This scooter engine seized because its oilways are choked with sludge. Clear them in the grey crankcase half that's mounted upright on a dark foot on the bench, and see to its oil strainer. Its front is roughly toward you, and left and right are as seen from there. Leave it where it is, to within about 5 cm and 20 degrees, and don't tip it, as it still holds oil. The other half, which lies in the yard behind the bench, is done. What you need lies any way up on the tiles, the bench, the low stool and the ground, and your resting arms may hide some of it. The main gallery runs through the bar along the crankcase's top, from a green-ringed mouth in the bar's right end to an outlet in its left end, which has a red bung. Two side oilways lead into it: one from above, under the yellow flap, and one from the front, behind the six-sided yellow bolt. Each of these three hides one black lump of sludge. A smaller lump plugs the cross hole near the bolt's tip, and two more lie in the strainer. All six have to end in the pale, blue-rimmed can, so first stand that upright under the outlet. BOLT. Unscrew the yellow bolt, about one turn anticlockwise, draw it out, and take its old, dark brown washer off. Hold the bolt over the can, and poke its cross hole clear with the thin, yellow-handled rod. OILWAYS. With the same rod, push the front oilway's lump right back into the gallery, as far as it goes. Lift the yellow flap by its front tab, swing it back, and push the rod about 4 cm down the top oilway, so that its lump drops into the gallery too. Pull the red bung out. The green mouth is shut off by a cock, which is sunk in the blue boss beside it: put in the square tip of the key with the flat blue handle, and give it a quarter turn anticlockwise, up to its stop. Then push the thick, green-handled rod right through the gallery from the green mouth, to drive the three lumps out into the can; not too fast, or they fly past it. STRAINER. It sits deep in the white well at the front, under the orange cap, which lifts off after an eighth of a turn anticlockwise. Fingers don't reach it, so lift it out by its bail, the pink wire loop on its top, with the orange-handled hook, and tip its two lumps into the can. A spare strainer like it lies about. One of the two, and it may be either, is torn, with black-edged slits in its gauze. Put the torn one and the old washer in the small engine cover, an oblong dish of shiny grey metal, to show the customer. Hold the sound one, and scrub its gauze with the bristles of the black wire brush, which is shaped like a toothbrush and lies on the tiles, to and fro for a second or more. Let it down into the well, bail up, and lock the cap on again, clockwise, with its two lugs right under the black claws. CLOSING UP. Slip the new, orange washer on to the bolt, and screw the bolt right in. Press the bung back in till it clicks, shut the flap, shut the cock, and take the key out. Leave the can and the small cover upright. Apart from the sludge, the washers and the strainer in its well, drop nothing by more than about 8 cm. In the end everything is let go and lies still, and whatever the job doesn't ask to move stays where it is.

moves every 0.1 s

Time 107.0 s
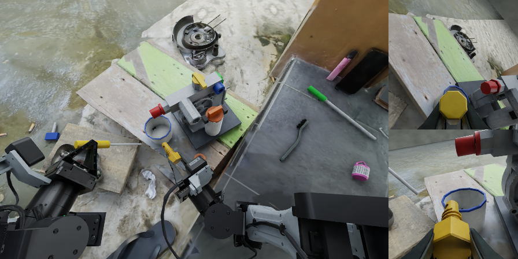C567 R489619275437509577577511562028 L448595276512533594582443509015

R526512472491466476490 L539493490509517543490
R530520479490464474490 L540491491511518544490
R534525480490463472490 L542491491511519544490
R538526487491464474490 L545491490512519543490
